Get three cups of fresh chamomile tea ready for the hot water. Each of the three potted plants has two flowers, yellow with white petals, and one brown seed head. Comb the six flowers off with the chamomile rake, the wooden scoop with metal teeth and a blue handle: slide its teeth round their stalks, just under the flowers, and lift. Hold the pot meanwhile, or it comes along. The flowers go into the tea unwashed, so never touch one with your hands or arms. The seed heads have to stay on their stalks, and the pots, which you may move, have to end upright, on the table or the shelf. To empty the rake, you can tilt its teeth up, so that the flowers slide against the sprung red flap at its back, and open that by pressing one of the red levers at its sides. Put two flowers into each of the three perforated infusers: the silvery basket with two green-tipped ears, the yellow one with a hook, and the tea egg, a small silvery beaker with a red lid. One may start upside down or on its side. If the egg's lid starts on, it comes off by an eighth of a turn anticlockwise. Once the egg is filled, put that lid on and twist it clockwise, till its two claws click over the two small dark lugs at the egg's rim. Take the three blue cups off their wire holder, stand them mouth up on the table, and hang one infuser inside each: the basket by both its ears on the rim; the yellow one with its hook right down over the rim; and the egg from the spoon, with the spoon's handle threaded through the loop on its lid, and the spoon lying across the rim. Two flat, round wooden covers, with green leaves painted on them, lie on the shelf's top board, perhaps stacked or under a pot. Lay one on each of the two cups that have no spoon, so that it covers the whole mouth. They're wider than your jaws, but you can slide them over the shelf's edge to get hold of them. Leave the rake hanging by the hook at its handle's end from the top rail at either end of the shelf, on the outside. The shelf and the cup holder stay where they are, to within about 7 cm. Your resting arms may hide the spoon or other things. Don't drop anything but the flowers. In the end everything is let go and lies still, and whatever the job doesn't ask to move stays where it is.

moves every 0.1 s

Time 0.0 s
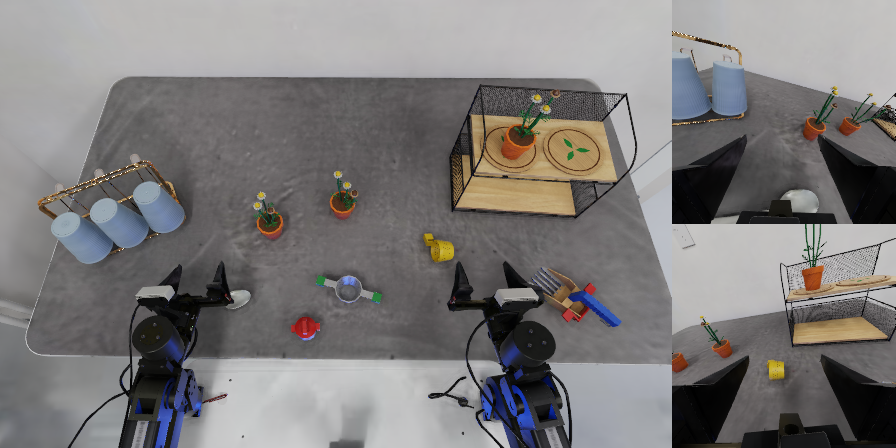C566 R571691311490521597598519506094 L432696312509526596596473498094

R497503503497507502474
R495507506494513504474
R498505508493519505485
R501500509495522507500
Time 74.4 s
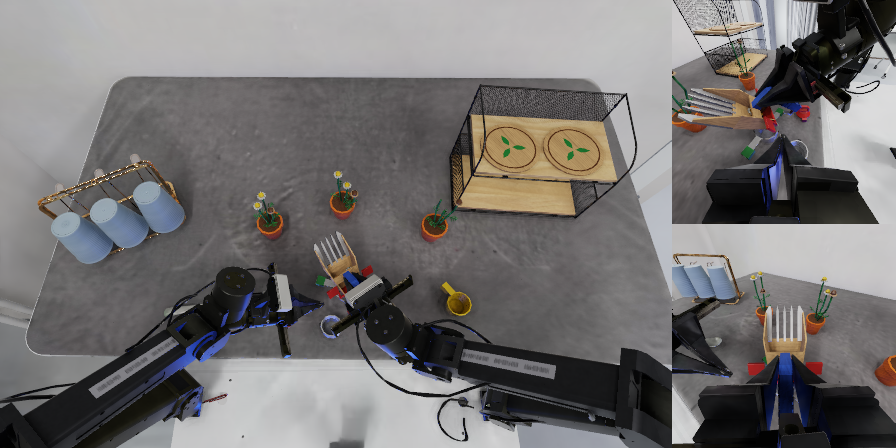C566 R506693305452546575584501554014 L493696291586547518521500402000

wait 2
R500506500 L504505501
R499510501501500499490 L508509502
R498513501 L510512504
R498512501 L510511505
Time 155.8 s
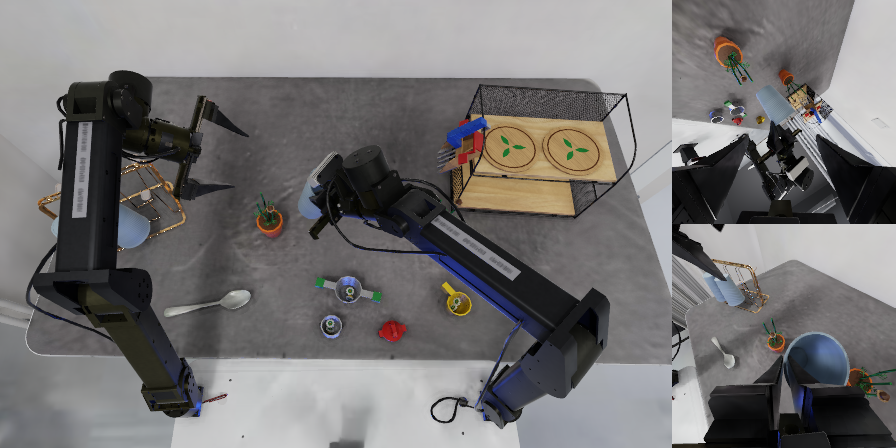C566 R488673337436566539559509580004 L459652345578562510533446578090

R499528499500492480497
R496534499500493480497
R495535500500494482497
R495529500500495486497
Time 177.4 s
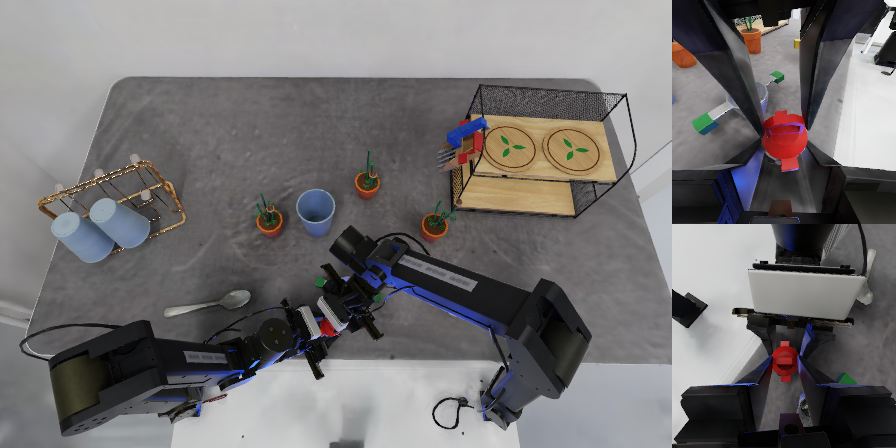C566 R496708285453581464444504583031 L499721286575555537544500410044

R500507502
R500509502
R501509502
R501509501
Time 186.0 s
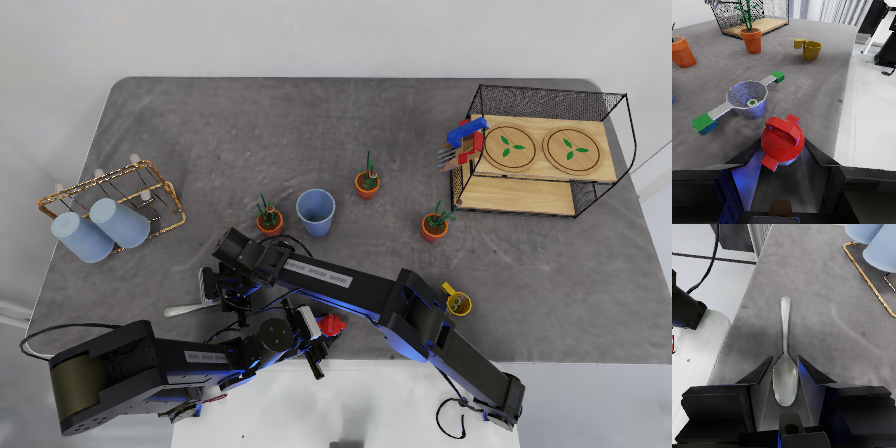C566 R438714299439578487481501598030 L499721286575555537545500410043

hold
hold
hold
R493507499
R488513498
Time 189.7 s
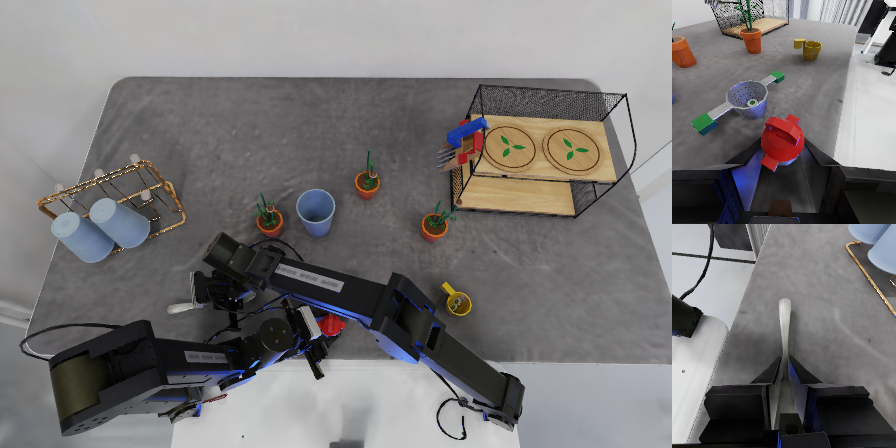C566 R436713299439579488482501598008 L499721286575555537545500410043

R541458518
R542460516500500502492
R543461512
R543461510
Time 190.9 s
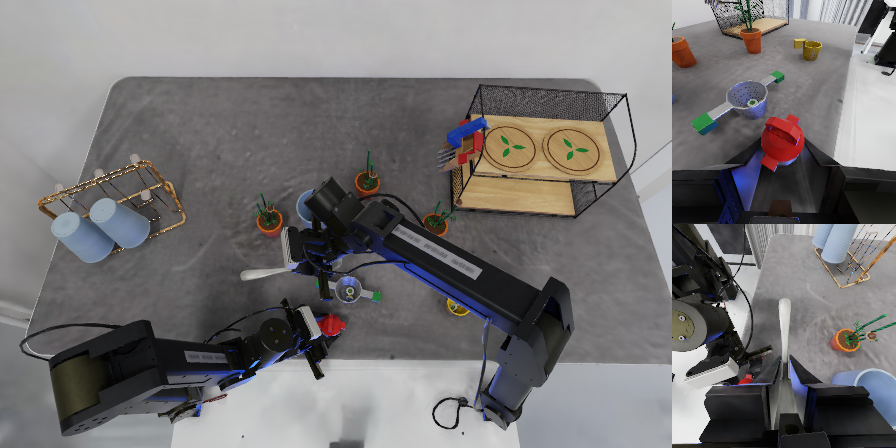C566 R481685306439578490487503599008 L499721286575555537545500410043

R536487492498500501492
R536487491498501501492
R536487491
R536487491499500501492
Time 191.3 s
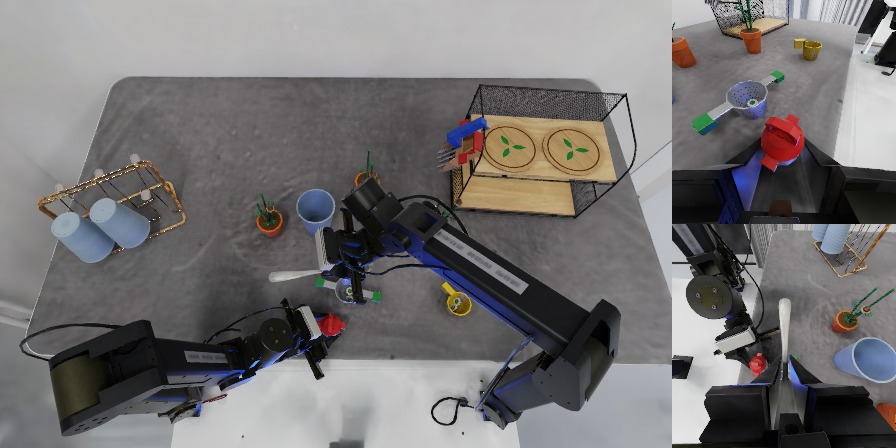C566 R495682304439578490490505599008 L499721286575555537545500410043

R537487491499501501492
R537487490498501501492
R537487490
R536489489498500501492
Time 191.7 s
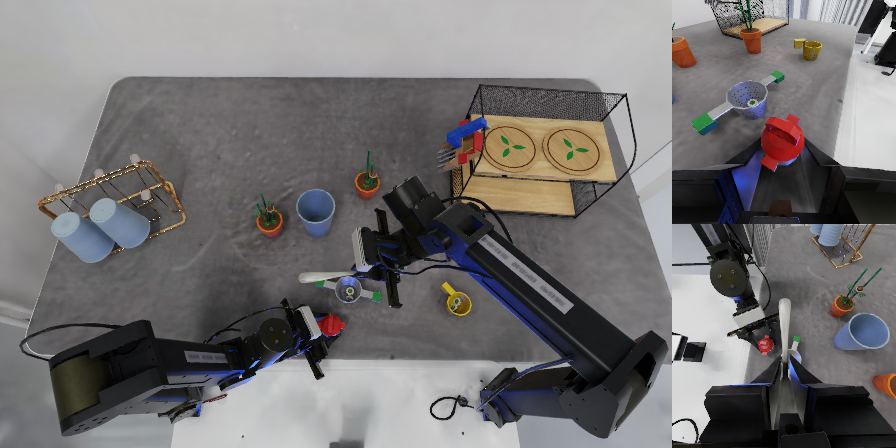C566 R510678302439579491493506600008 L499721286575555537545500410043

R537490488
R536490488498500502492
R535499486499501502492
R532508483499501503492
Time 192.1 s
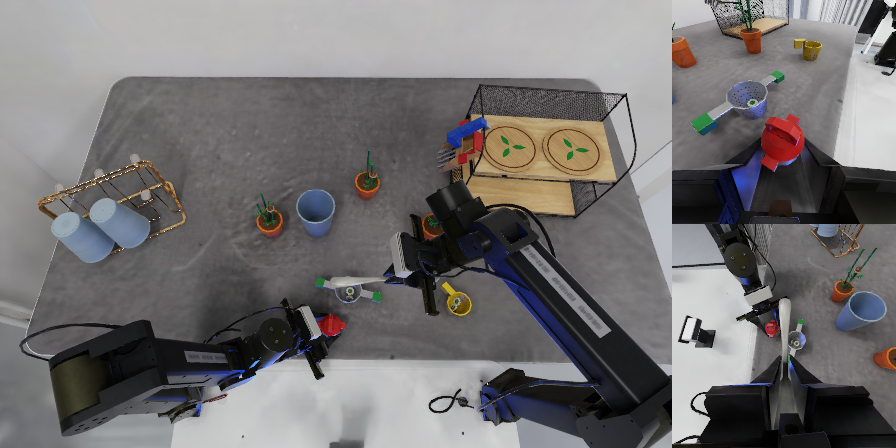C566 R524678298439578491496508600008 L499721286575555537545500410043

R529511483499500503492
R518518485501500505492
R508526485502500506492
R502529487503500506492
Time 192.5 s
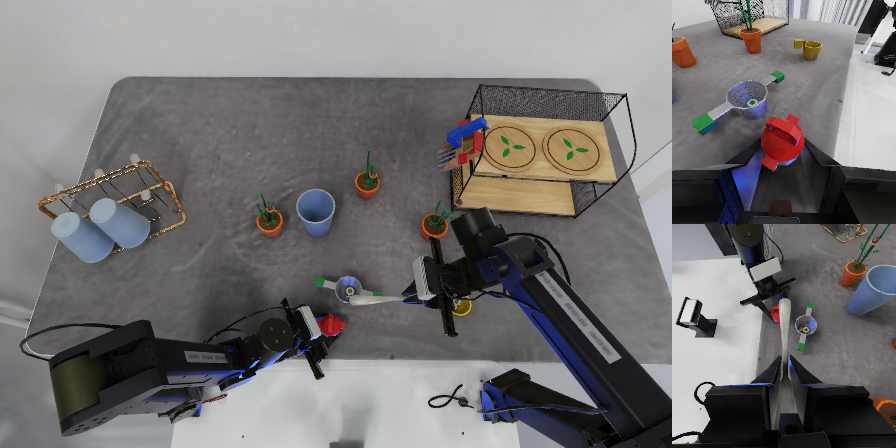C566 R531687292437577491497509600008 L499721286575555537545500410043

R498529491504500506492
R494529492504501507492
R492527493503501507492
R493515496503501505492
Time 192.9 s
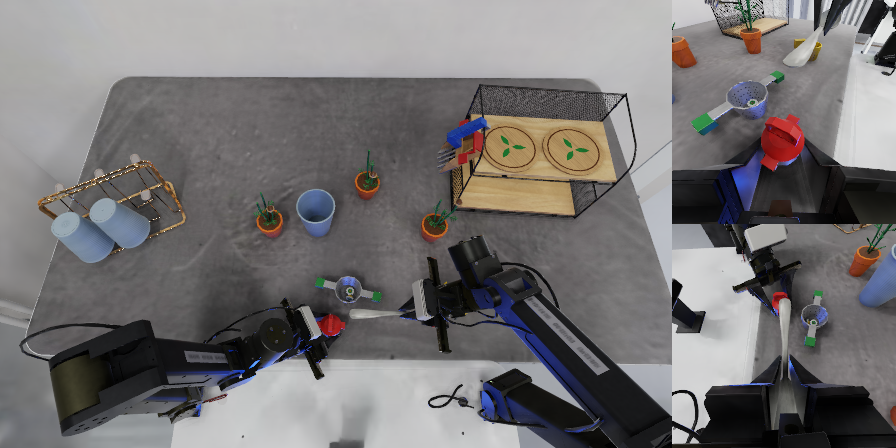C566 R531701288433574495499506600008 L499721286575555537545500410043

R493511498503500505492
R494511497502500505492
R495512496501500504492
R495508497502500504492
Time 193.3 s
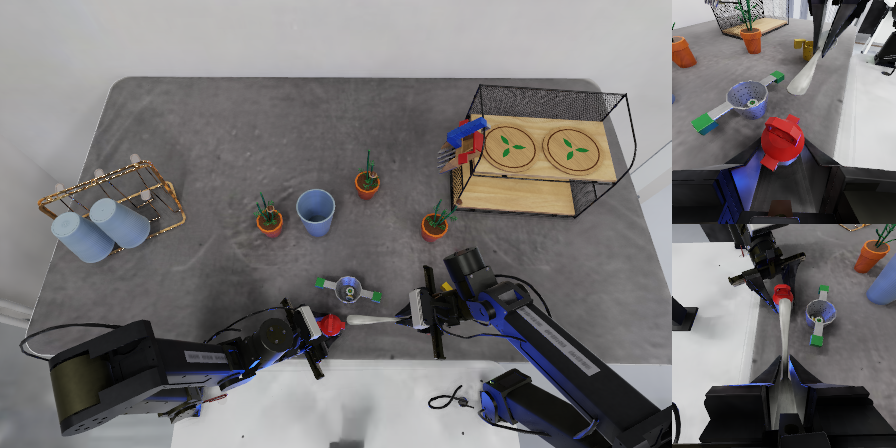C566 R530708286432573496499504600008 L499721286575555537545500410043

R495505498502500504492
R496503498501500504492
R496502499501500503492
R496502498501500503492
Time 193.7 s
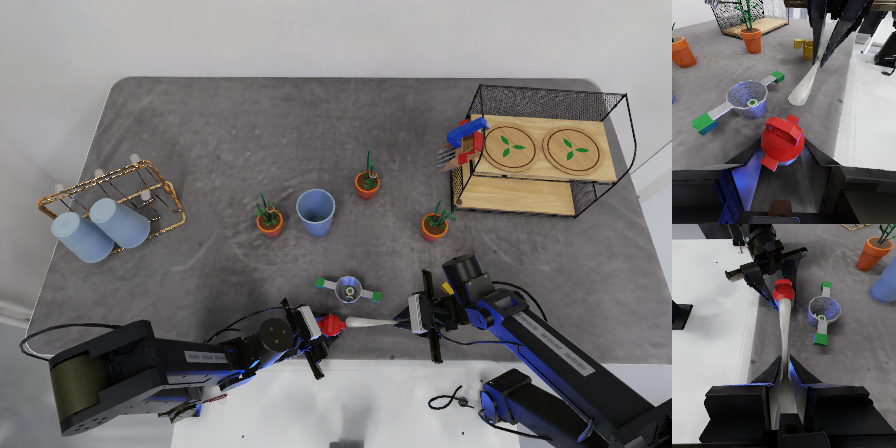C566 R530711286431572497500503600008 L499721286575555537545500410043

R496502498501500503492
R496502498
R497499500
R497497501
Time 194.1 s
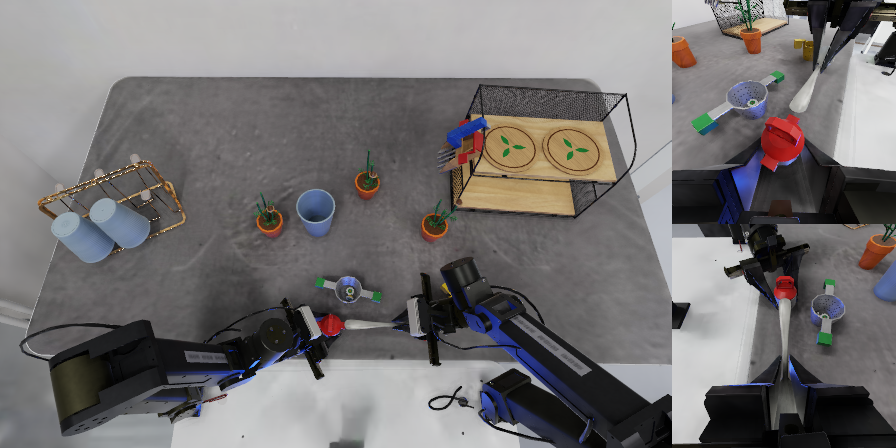C566 R529713285430571498499503600008 L499721286575555537545500410043

R498496500
R498496500
R498496500
R498496500
R498496500
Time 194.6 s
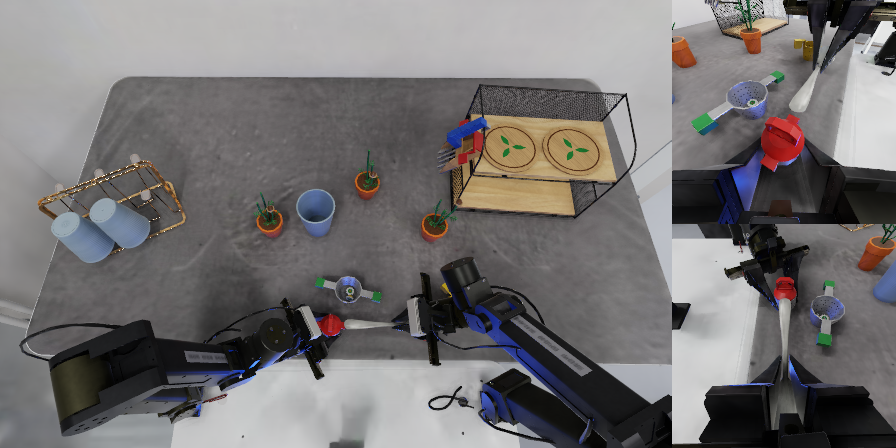C566 R529712285429571498499503600008 L499721286575555537545500410043

R499497500
hold
hold
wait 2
R496499500499501499492
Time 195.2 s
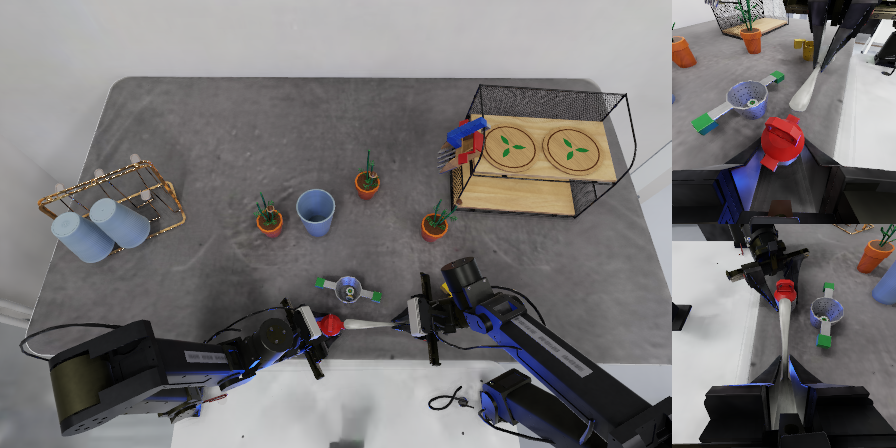C566 R528712285429570498500503600008 L499721286575555537545500410043

R491498499498502498492
R490499500499502497492
R491500502499503497492
R492501503500502498492
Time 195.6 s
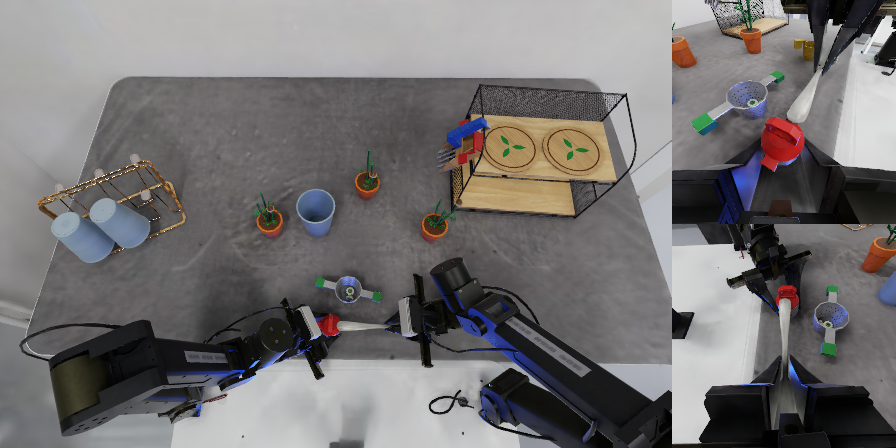C566 R525711284430571496500506600008 L499721286575555537545500410043

R491500504
R491500504
R491500504
R492501503
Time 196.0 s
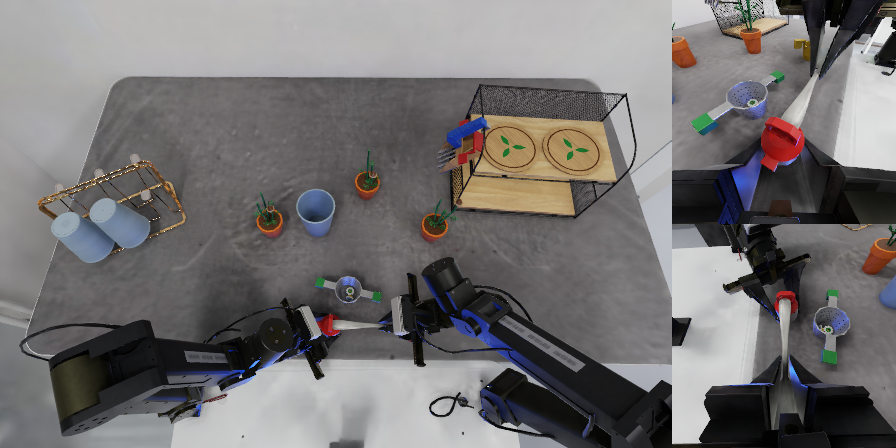C566 R522711284430572496501506600008 L499721286575555537545500410043

R492500504
R495500504
R495500504
R493501503
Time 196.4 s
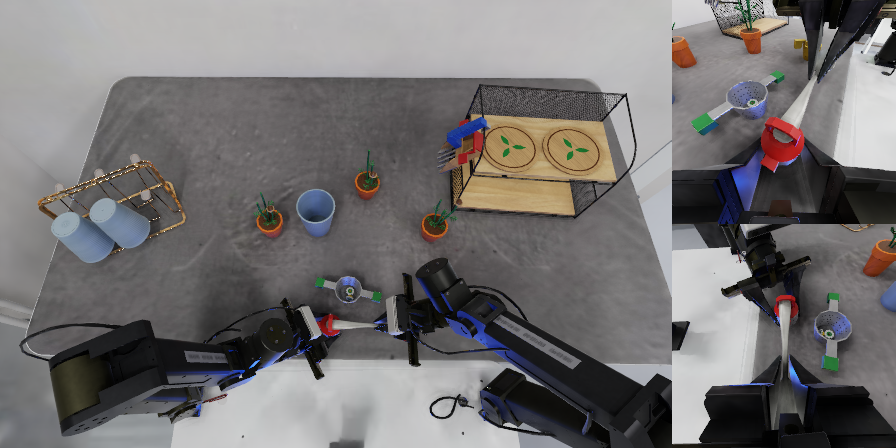C566 R519711284430572496501506600008 L499721286575555537545500410043

R494500504
R497500504
R499500503
R500501503
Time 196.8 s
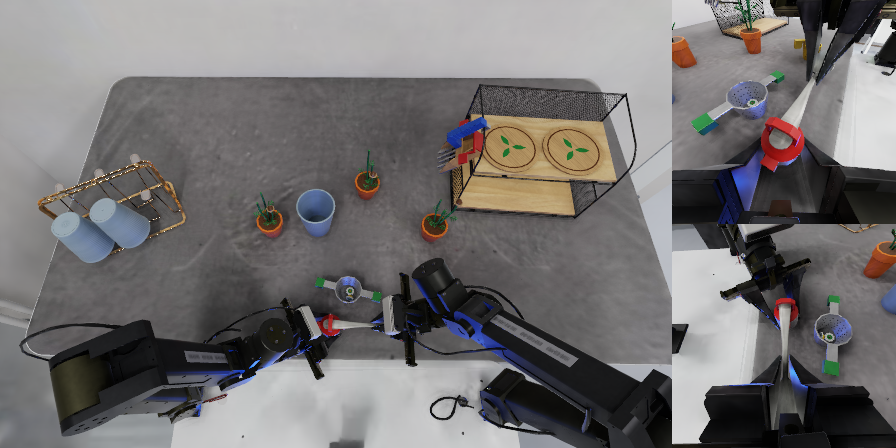C566 R518711284430572496501506600008 L499721286575555537545500410043

R500501503
R500501503
R500500502
hold
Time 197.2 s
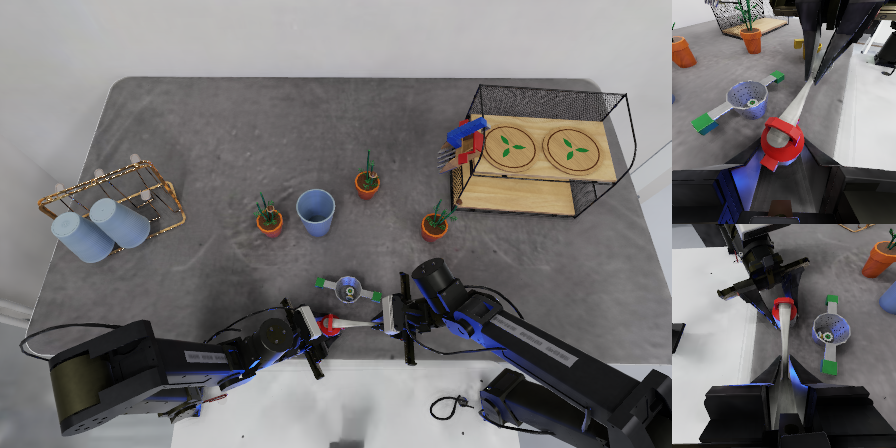C566 R518711285431572498502505600008 L499721286575555537545500410043

hold
hold
L500500500500500500540
L500500500500500500540
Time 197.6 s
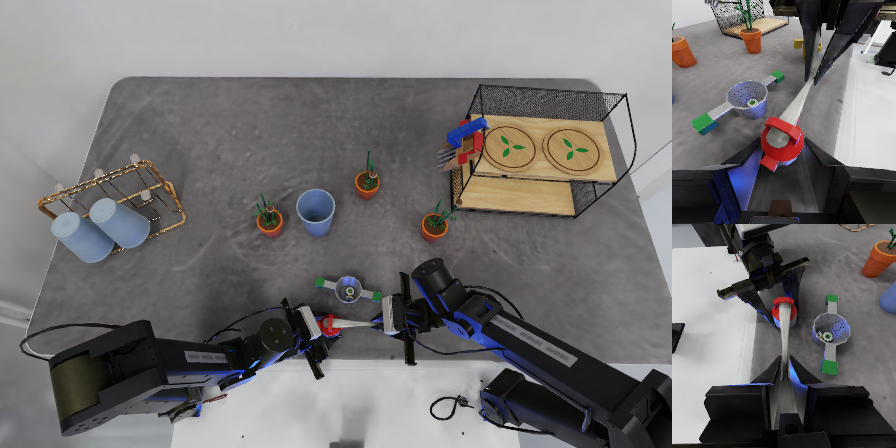C566 R518711285431572498502505600008 L499721286575555537545500410058

L500500500500500500537
L500500500500500500517
hold
hold
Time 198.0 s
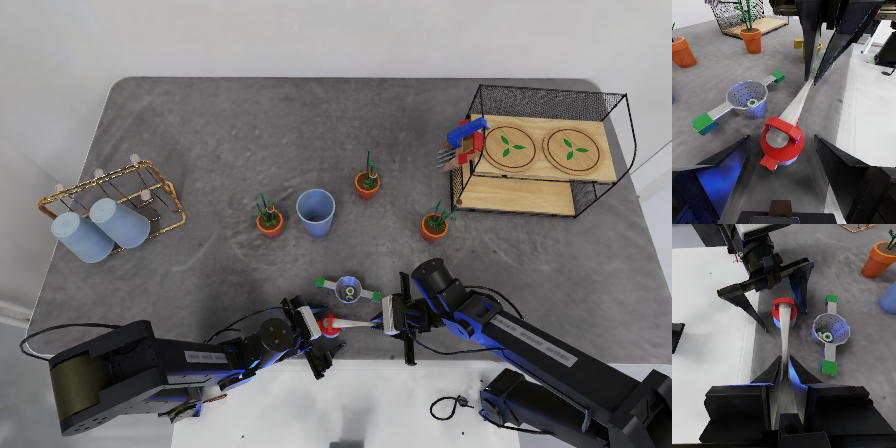C566 R518711285431572498502505600008 L499721286575555537545500410084

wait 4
L489492494
L478484489
L480491490
L478495488498500503500
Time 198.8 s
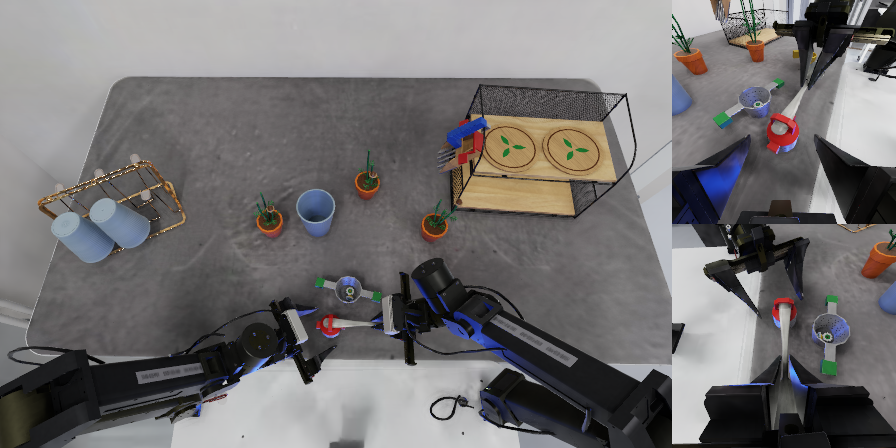C566 R518711285431572498502505600008 L494715283576552538545500410084

L473490486499500503500
L479493489
R495500500 L476498488498500505500
R489500500 L472491485498500503500
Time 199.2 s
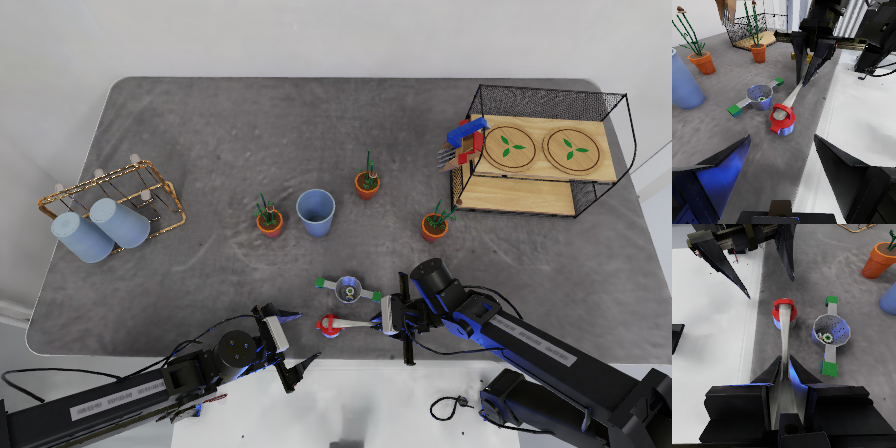C566 R517711285431572498502505600008 L486709279577551538544500410084

R491500500 L479493489498500503500
R491500501500502499492 L489503494498499504500
R489500500 L496504498
R486500501
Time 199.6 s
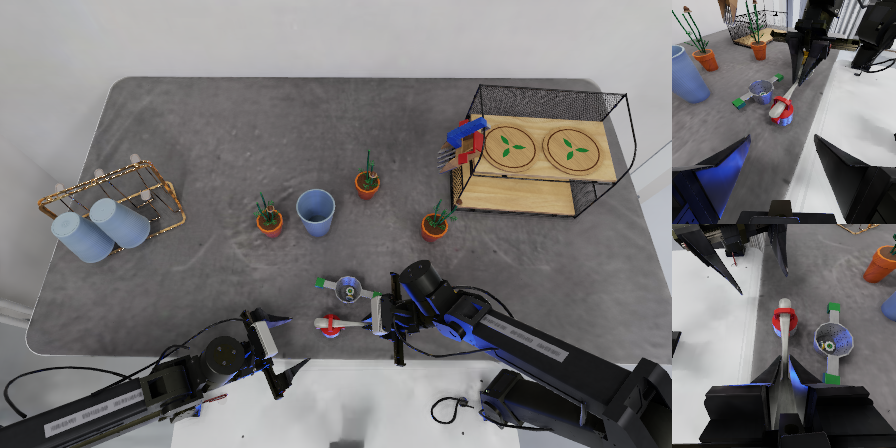C566 R513711285431573498502504600008 L482708277575554538544500410084

R486500501
R486500501
R486500501
R486500501
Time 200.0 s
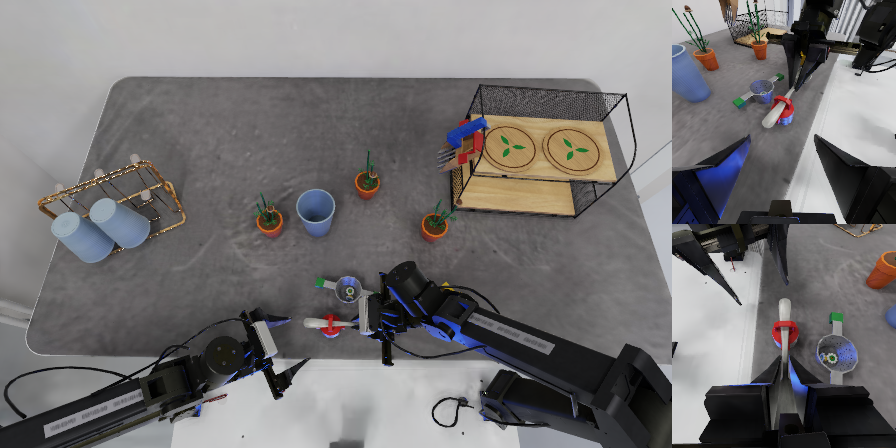C566 R507711285432573498503505600008 L482709277575554538545500411084

R486500501500502499492
R485499500
R485500501
R489497501
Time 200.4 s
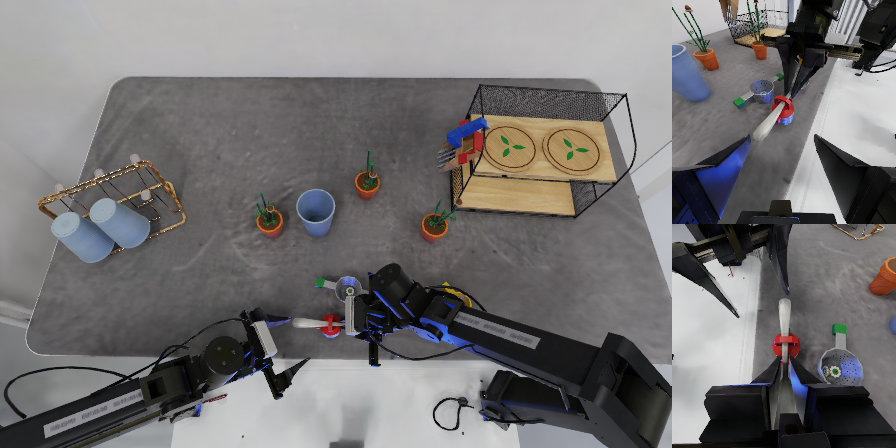C566 R502710285432573499504505600008 L482709277575554538545500411084

R493494501
R497490501
R498488500500500502492
R498488500500500503492
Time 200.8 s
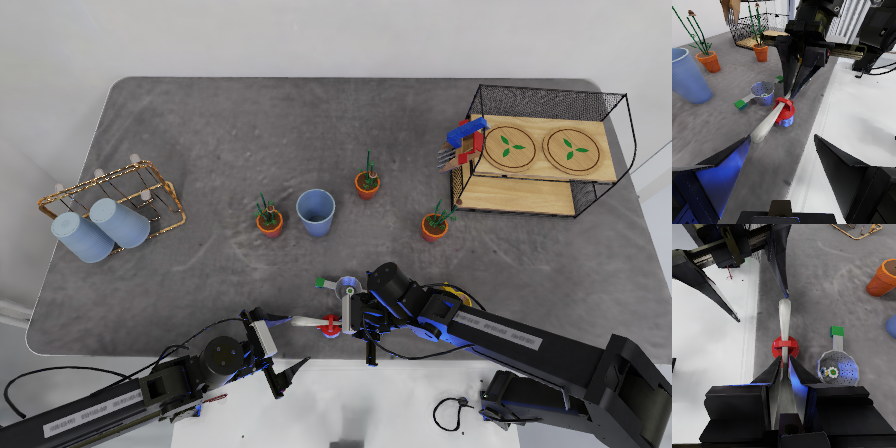C566 R502708285433575500505505600008 L482708277575553539545501411084

R496487500500499504492 L499503499
R496486500500499505492 L499503499
R495486500500499506492
R496488500500499505492
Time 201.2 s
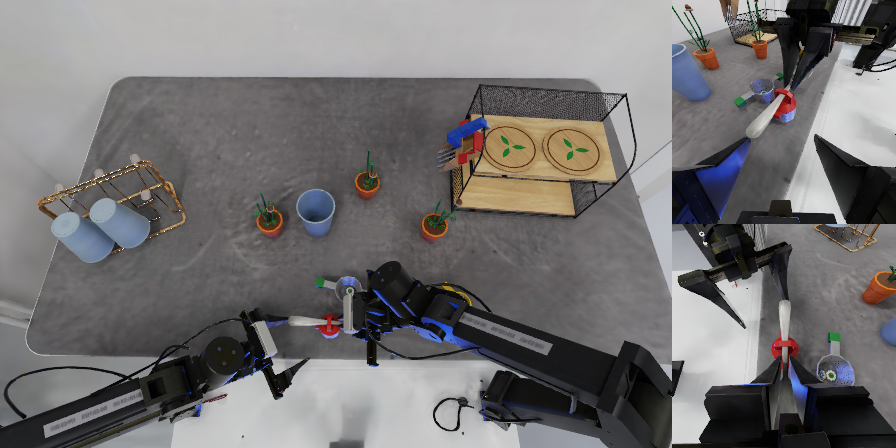C566 R501705285430572500504505600008 L482709277575555538545500411084

R498490500500499504492 L501498500
R498493500500499503492
R499496499
R499498499
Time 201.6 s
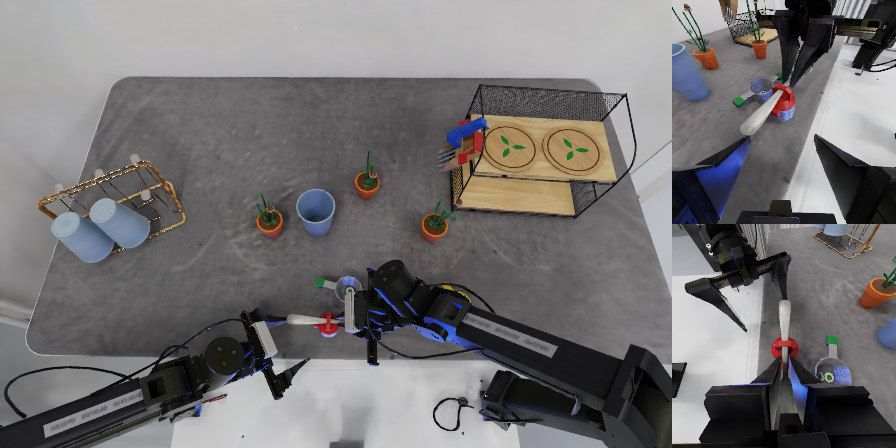C566 R501703285429570500504504600008 L482709277575555538545500411084

R499498499
hold
R499498500
hold
hold
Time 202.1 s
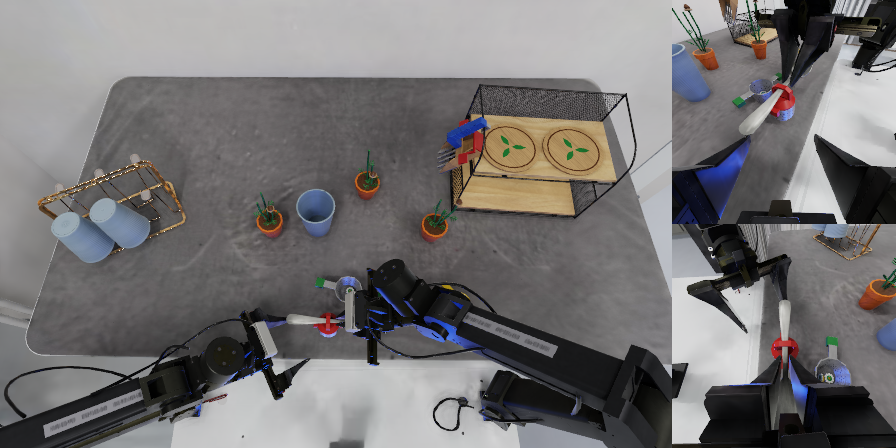C566 R500702285428570499504505600008 L482709277575554538545500411084

hold
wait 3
R495486509500508500492 L490483505498496502500
R491471518500515500492 L481466509496493503500
R489464528501521499492 L475461510495491505500
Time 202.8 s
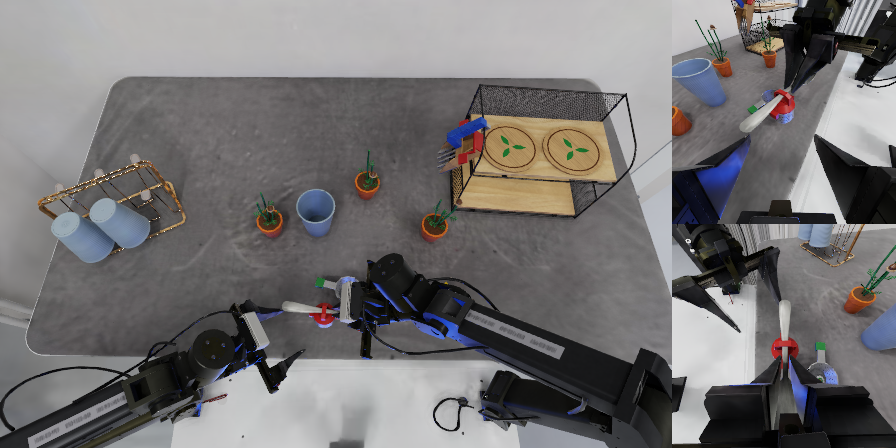C566 R498695289428569508514504599008 L478698280572554543551499414084

R491467530500523499492 L472466507493491507500
R494473533499523498492 L472467506493491508500
R494476536499523498492 L472465506493492507500
R495479536499521498492 L482483502495496505500
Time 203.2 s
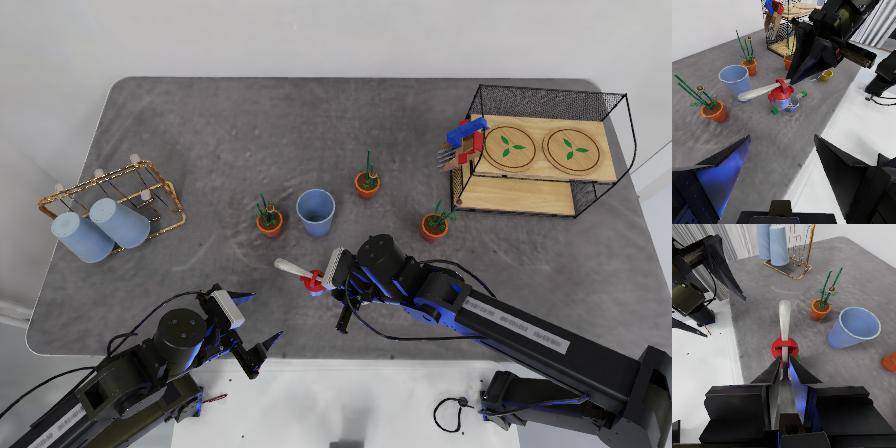C566 R494683301432569526539504592008 L469682285563561548562497422084

R496482536499519498492 L493499497497500503500
R498489527499514498492 L498508495498502503500
R499491529500515498492 L499505497
R498490533500516498492 L499504498
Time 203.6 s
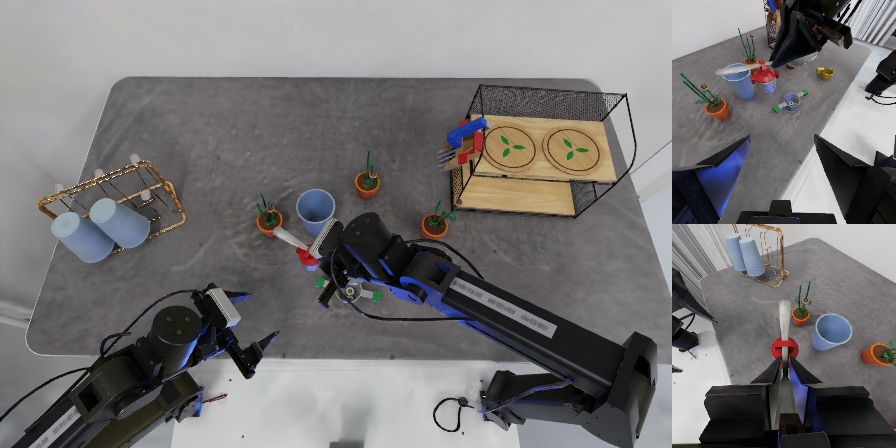C566 R491678312438570536554505584008 L468682284562562547562497422084

R499490530501515499492 L499504498
R500493532501515499492 L499503499
R499494535500517499492 L500502499
R499496531501515499492 L500501500
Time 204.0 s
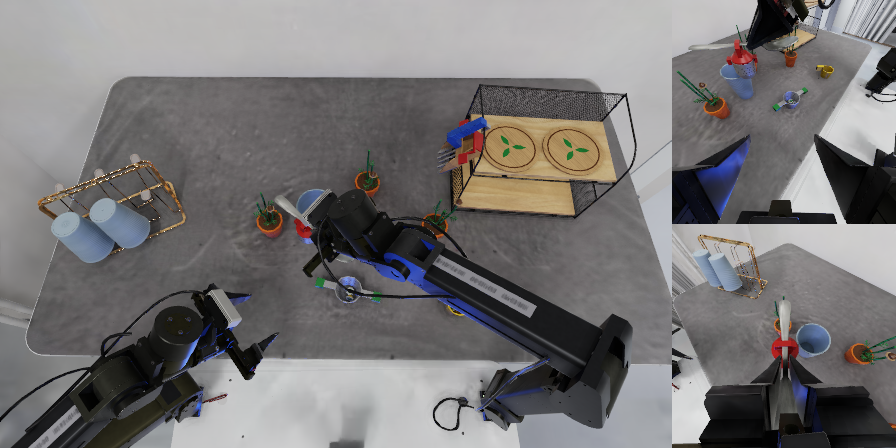C566 R490674323446570546568505573008 L468683284562563546561498421084

R500500531501515499492
R500504531500514498492
R501505532500514498492
R502504520501510498492
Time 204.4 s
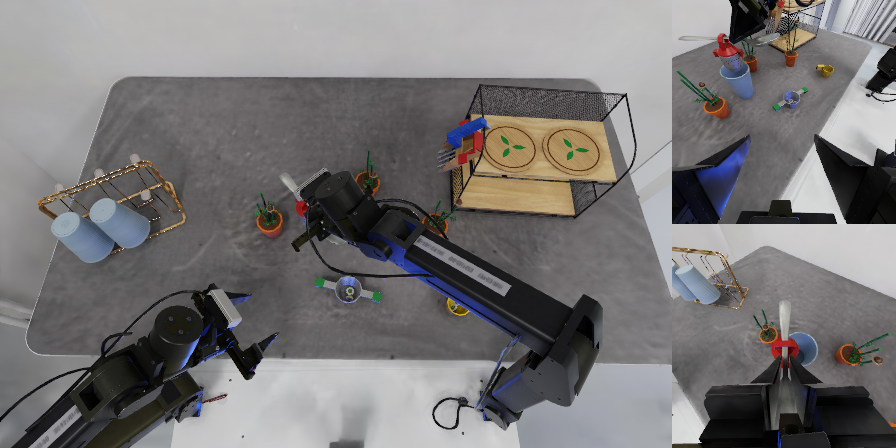C566 R489675333453571553578504563008 L468683284562563546561498421084

R502504515501508499492
R501504516501508499492
R501505517501508499492
R503505515502507499492
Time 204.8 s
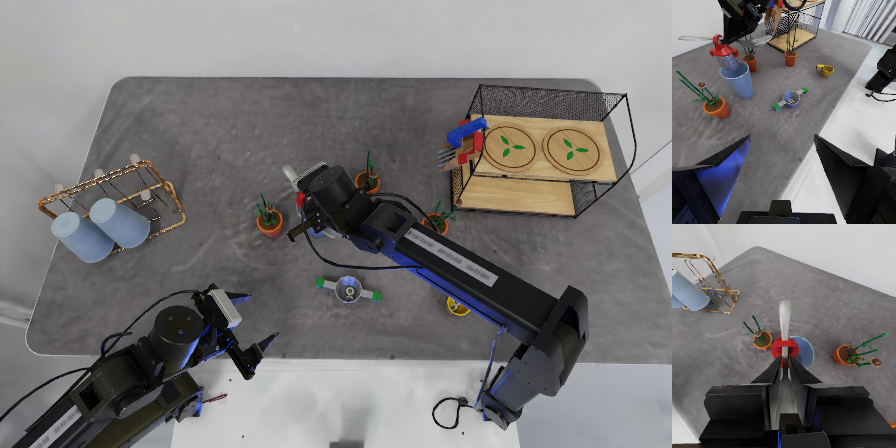C566 R488677338457571555582504558008 L468683284562563546561498421084

R502504513502506499492
R501503513502506499492
R501503512502506499492
R502502512502506500492
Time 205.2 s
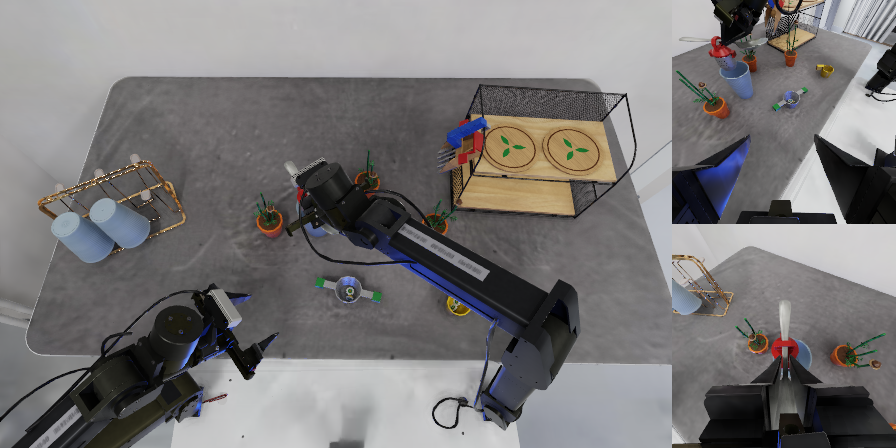C566 R488678340460571557584504554008 L468683284562563546561498421084

R502502512501506500492
R502501509501505500492
R503501506502503499492
R503501504502502499492
